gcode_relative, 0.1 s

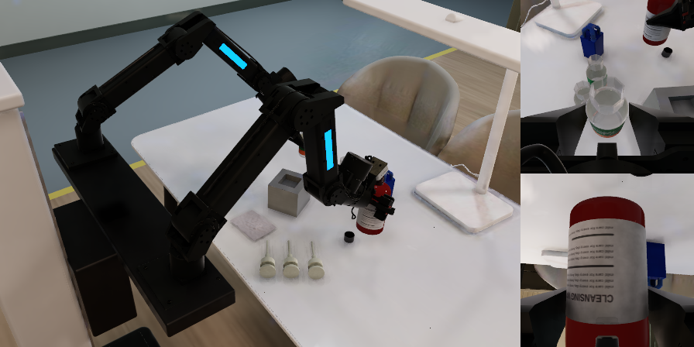R 537 -227 102, 83 4 -55, -8 100 -5, 63. L 546 61 133, 28 -72 -64, -93 -37 1, 44. Camera -269 -857 871, 47 67 -57, 82 -58 0

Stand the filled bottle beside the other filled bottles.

T1 G91 G1 X2.5 Y-0.3 Z-9.0 A0.0 B-0.6 C-0.1 S50.1
T2 G91 G1 X5.8 Y2.0 Z-6.9 A-0.1 B-0.3 C0.9 S30.3
